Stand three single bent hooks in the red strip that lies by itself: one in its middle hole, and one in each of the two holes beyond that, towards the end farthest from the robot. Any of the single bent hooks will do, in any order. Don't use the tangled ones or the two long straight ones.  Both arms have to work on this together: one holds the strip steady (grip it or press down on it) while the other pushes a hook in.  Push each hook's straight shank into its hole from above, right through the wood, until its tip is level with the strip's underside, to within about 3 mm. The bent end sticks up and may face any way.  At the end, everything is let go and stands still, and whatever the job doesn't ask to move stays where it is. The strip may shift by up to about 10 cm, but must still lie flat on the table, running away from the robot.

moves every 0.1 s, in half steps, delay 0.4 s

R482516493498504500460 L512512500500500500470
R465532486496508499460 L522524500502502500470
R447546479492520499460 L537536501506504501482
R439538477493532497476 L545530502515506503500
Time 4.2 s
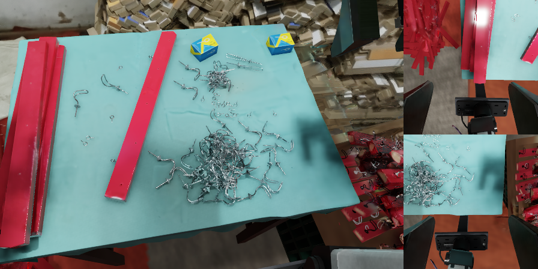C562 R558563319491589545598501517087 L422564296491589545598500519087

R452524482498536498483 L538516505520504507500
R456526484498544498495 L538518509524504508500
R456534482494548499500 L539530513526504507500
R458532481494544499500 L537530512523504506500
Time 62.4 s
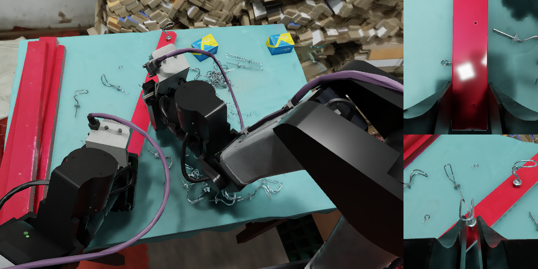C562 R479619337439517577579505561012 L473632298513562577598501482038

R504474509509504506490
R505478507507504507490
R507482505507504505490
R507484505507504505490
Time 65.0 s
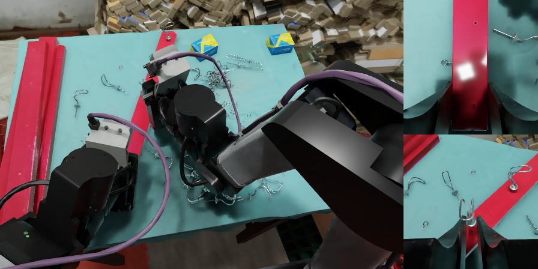C562 R480619337441516579581505559012 L473632298513562577598501482038

hold
hold
hold
hold
R502504500
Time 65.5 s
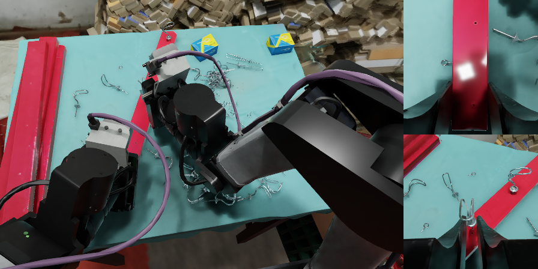C562 R480618338441515579581505559012 L473632298513562577598501482038

R502506500
R500504500
R500504498
R502504498498500500490
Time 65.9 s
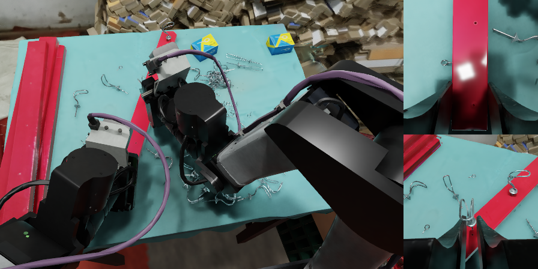C562 R480618338441514579581505559012 L473632298513562577598501482038

R502504498496500503490
R504508497
R505514493494500501490
R505520493494500499490
R503526493494500499490
R503530495491500498490
R503534495491500498490
R503538495491500498490
R503540495491500496490
R501542496489500496490
R502546498489500496490
R500548498489500496490
R500552498489500494490
R498550500489500496490
R496548503489500496490
R496550503489500496490
R498550500489500496490
R500548498489500496490
R500542498491500496490
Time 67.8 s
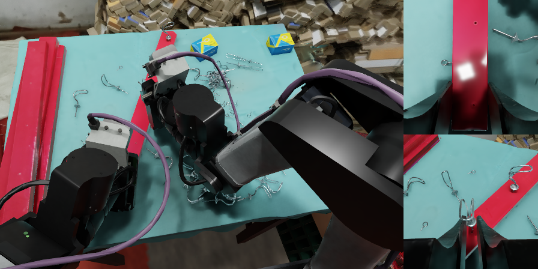C562 R480620338441516579581505559012 L473632298513562577598501482038

R500536498491500498490
R500536498491500498490
R500538498491500498490
R500536498491500498490
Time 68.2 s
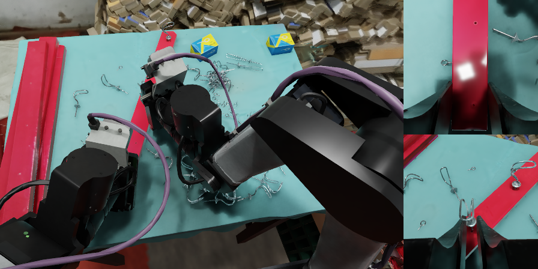C562 R479622338441518579581504559012 L473632298513562577598501482038

R502530498493500497490
R504528497493500495490
R504528497493500495490
R506528497493500495490
R506528497493500493490
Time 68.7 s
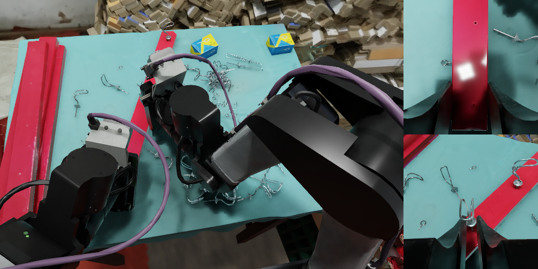C562 R479623338441518579581506559012 L473632298513562577598501483039

R505528495493500493490
R507528495492500491490
R507528495492500491490
R507528495492500491490
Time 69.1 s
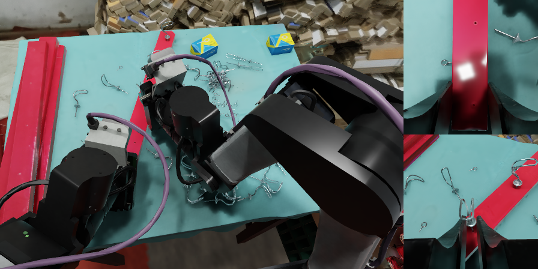C562 R479623338441517579580507559012 L473632298513562577599501483039

R507528495492500491490
R507528495493500493490
R502510500497500494490
R499494504500500498490
R499490504
R499488504500500500490
R501484504
R503480504502502502490
R506474501
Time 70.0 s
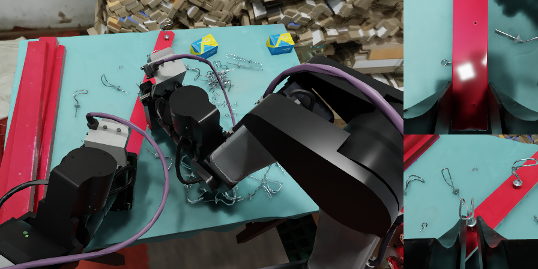C562 R478623339441517579580507559012 L472632298512562577599501484039

R508466497505502503490
R511460494505502503490
R513454492507502505490
R513452494507502505490
R511448494510502508490
R509448496510502508490
